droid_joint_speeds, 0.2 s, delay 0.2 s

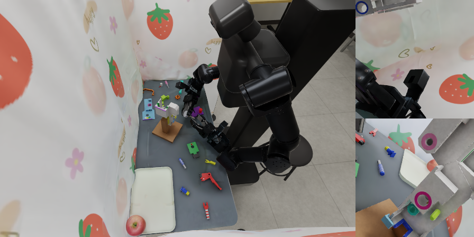R joints 40 -3 4 -123 -11 40 49, 210 -22 116, 38 87 -33, 53 -49 -69, 40. L joints 33 22 -24 -78 -18 -64 -3, 167 38 145, 60 -78 17, -74 -62 -26, 54. Camera 323 575 956, -5 -56 -83, -100 10 0

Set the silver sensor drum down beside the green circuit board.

[0.06, 0.06, 0.03, 0.37, -0.58, -0.39, 0.04, 1.00, 0.00, -0.01, -0.01, 0.00, 0.01, 0.00, 0.00, 0.51]
